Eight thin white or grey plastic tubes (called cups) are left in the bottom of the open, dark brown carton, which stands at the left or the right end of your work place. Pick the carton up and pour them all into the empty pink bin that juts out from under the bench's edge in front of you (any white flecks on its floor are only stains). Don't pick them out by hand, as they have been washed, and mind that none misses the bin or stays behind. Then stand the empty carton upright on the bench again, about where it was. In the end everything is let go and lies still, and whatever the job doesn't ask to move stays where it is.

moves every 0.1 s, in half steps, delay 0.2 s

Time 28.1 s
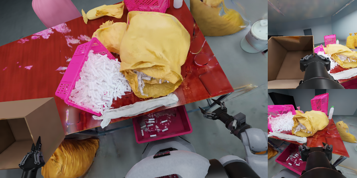C567 R559726306458556572588504548090e592685162 L360639263490512599599513509006e424644117

L466518534497494503496e455508518
L455522541495490502496
L451526548492490504496
L468522535495494502496
L466526534494494500496
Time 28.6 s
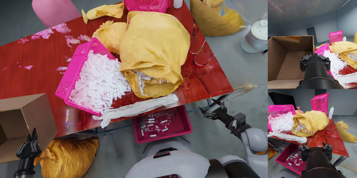C567 R559726306458556572588504548090e592685162 L348643273481515597597519516006e411644122

L457532542490492498496
L452536549487492500496
L469528533492494499496
L468532531491494497496
L459540536489492496496
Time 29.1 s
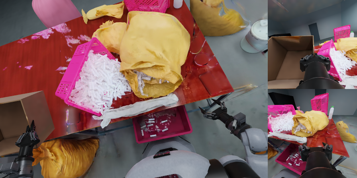C567 R559726306458556572588504548090e592685162 L338649283474520595595521521006e399642130

L454544545487492495496e442498547
L469534531491496497496e460500534
L469534531490496492496
L461542537487494489496
L459550543484492490496
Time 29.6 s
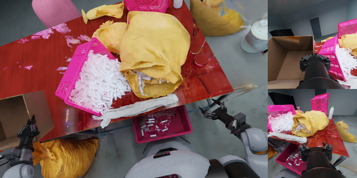C567 R559726306458556572588504548090e592685162 L328657291470530591595519525006e388640138

L470534530489494494496
L477542528489496490496
L475556533485496484496
L472566541481496482496e455482565
L479546529488498487496e470484547
